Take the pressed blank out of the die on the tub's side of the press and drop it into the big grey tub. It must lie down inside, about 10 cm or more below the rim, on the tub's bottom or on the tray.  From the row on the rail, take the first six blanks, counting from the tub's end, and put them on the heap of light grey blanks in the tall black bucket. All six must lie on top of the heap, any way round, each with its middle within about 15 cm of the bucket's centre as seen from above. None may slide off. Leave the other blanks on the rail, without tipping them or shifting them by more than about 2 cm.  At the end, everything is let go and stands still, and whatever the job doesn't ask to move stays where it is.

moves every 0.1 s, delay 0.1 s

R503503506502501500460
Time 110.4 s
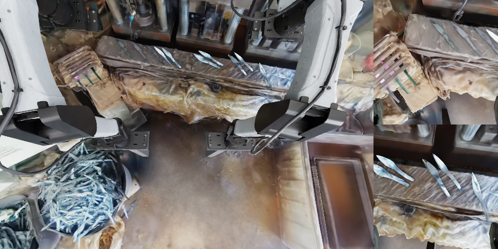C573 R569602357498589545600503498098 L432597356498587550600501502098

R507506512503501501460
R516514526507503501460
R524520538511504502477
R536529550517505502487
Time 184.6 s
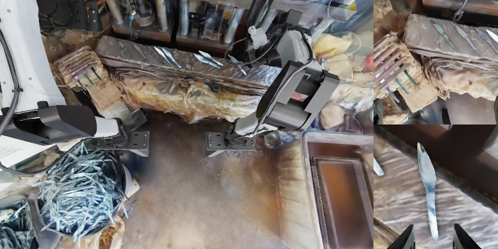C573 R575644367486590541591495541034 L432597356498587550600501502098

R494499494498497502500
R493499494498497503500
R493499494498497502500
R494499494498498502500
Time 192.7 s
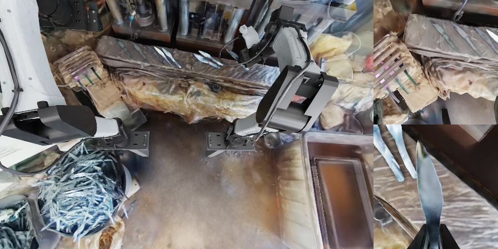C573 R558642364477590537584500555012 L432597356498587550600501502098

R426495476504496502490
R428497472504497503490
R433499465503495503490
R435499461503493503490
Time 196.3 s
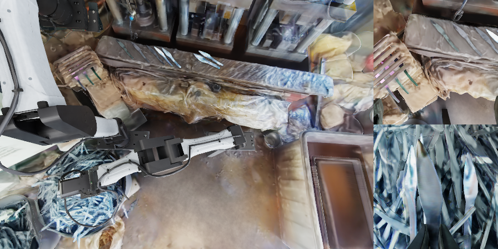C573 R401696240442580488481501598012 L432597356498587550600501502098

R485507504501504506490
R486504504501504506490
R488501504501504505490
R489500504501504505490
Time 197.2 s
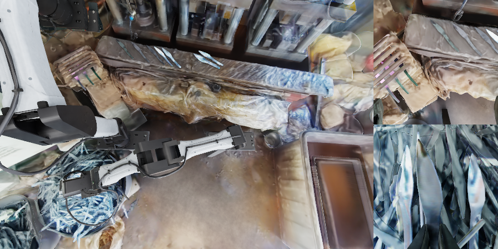C573 R399699240440579488482501598012 L432597356498587550600501502098

R493498504501503503490
R495498503501502503490
R497499502
hold
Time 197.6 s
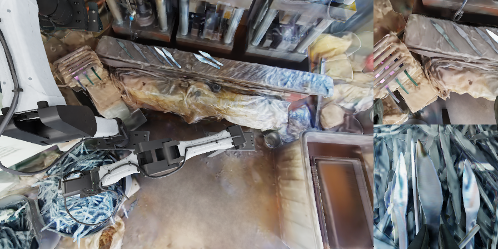C573 R397699241437577491485500599012 L432597356498587550600501502098

hold
R502502501
R503503500
R503503500
R503503500
R502502500
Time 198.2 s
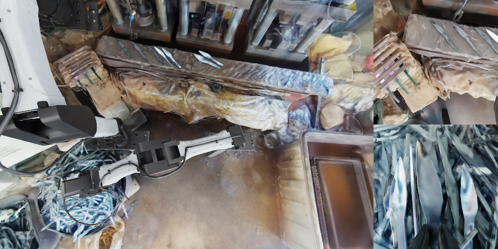C573 R397699241437577491485499599012 L432597356498587550600501502098

hold
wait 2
R501500500500500499516
R501500500500500499516
R501500500500500499513
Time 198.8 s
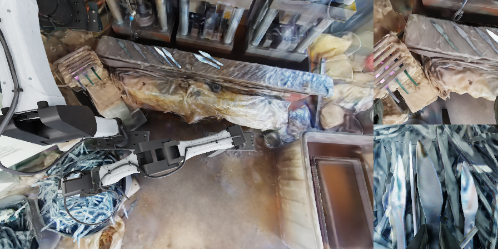C573 R397699241437577491485499599026 L432597356498587550600501502098

hold
hold
hold
R501494500
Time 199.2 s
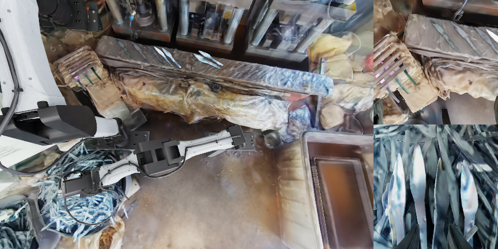C573 R397699241437577491485499599026 L432597356498587550600501502098

R501489500
R503475500
R505461500
R513440500499499501500
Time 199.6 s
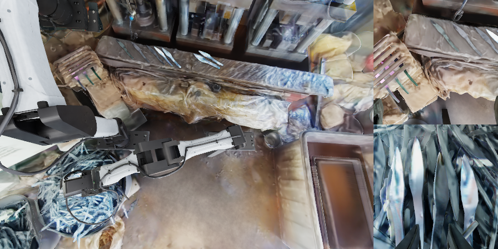C573 R400701242440580492485499599026 L432597356498587550600501502098

R516420499499498503500
R528408497498496503500
R537408496499494502500
R552420498499493499500
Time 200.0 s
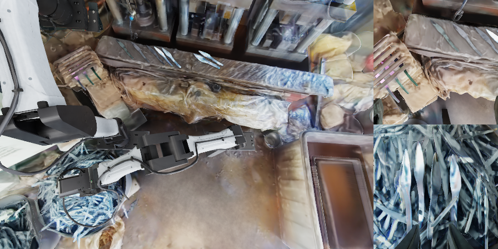C573 R408679244441580492485499599026 L432597356498587550600501502098

R562431497500491497500
R573445498501490495500
R578451499501489495500
R582458502501489496500
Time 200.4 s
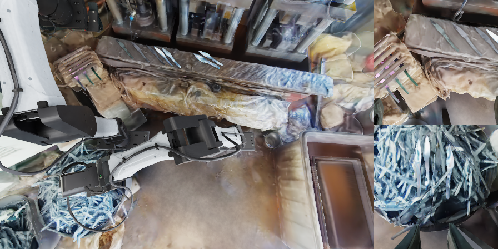C573 R429660246445583489479499598026 L432597356498587550600501502098

R583463505501490496500
R583472509501491496500
R582479512500491496500
R575486523500495496500
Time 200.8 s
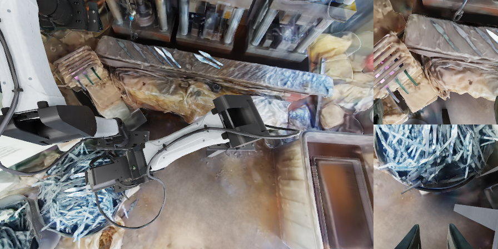C573 R455650251450585486472499596026 L432597356498587550600501502098

R567489534500499496500
R554488550500507497500
R546488563500514497500
R545489569501519497500
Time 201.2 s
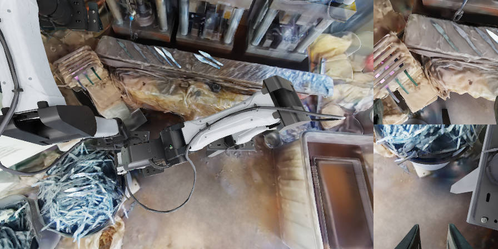C573 R472646267451586490480500598026 L432597356498587550600501502098

R548491569500521496500
R554495566500521495500
R557498563500522495500
R553501559500518493500
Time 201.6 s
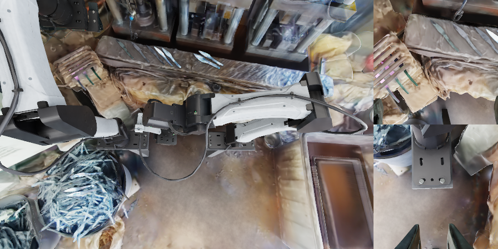C573 R485641292450587505509500600026 L432597356498587550600501502098

R546502558500515492500
R534503562499509491500
R525500565499503491500
R520496568498498494500
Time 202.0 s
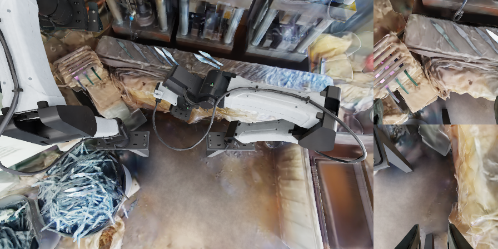C573 R498642317461591515533498595026 L432597356498587550600501502098

R520495568498495496500
R528496565498494499500
R532498561498493500500
R540499557498493502500
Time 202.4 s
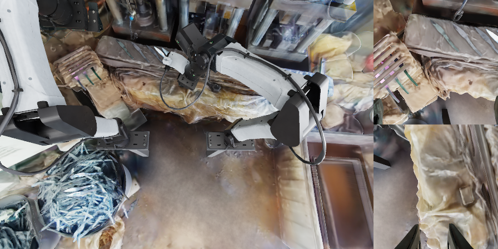C573 R508642344467593516540498592026 L432597356498587550600501502098

R543500554499493503500
R549501548499493505500
R552501544500494506500
R549502534501494506500
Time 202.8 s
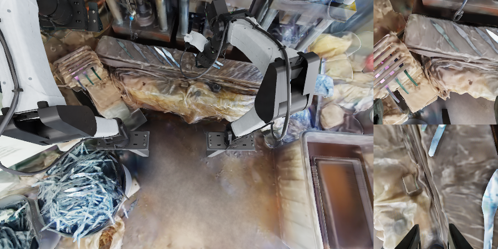C573 R526643365467593517544499590026 L432597356498587550600501502098

R545502527502494506500
R530501514501493506500
R517499508501493506500
R503497500500493505500
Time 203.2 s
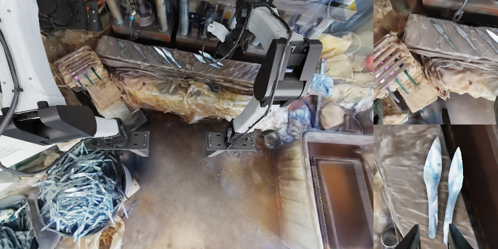C573 R542645375465592520545498589026 L432597356498587550600501502098

R495497496500493505500
R493497494499495504500
R493497494498496504500
R493498494498497504500
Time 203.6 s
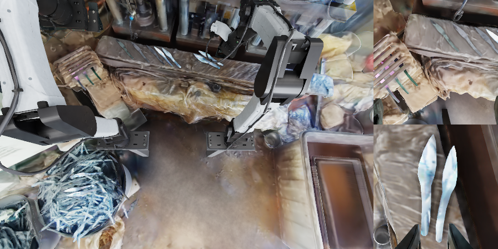C573 R543645375464591520543498590026 L432597356498587550600501502098

R493498494498497504500
R494498495499498503500
R496499496
R498499498
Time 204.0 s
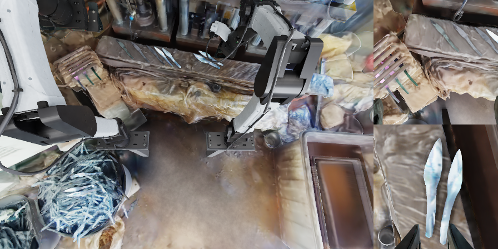C573 R541644374461590518541500591026 L432597356498587550600501502098

hold
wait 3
R497504501
R493507502
R487515504
